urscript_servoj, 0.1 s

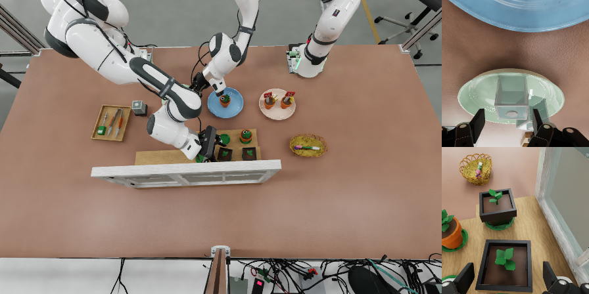R joints 10 47 37 -97 42 167 -90, 573 24 115, 12 71 -69, 99 -17 0, 86. L joints 53 -55 -121 -113 -117 138 -85, 212 -153 79, 1 -64 -76, 100 1 0, 64. Camera 823 26 935, -33 -2 -94, 0 100 -2
servoj([0.1713, 0.8251, 0.6395, -1.7012, 0.7277, 2.9189, -1.5622]) # right
rq_move(7) # right
servoj([0.9301, -0.9572, -2.1143, -1.9771, -2.0340, 2.4112, -1.4790]) # left
rq_move(71) # left

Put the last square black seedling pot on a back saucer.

servoj([0.1701, 0.8141, 0.6375, -1.7123, 0.7313, 2.9176, -1.5628]) # right
rq_move(8) # right
